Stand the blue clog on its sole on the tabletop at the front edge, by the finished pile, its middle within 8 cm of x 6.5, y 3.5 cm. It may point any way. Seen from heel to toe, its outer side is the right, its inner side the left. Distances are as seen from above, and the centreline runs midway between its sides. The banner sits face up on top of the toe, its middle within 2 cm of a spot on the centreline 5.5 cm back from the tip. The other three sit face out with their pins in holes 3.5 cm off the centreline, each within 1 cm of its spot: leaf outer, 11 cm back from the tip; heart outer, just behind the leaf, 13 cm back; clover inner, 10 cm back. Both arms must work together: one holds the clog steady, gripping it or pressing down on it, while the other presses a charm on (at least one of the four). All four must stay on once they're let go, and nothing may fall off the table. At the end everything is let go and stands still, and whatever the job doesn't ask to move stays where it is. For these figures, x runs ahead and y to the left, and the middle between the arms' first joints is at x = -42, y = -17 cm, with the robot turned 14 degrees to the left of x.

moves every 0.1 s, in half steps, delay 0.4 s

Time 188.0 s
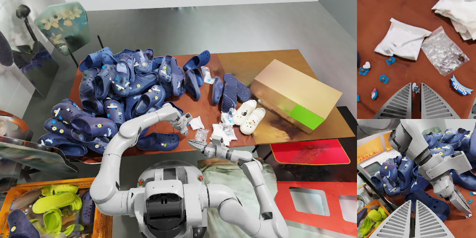C557 R515771381415526546553541574007e594750259 L515819424527594519558500418016e441695359

L503510500
L503510500
L502510501
L500512500
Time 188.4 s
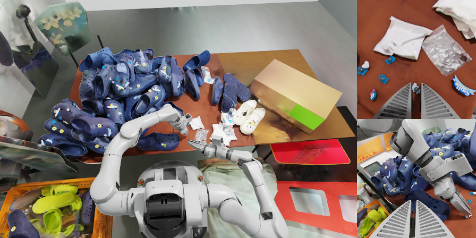C557 R515771381415526546553541574007e594750259 L515821424527594519558500418016e442696359

L503508500
L503508500
L502508501
L500508500
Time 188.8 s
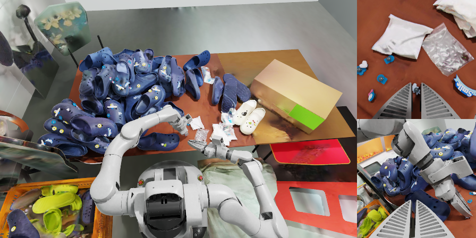C557 R515771381415526546553541574007e594750259 L515823424527594519558500418016e443697359

L500508500
L502508501
L502508501
L500500500
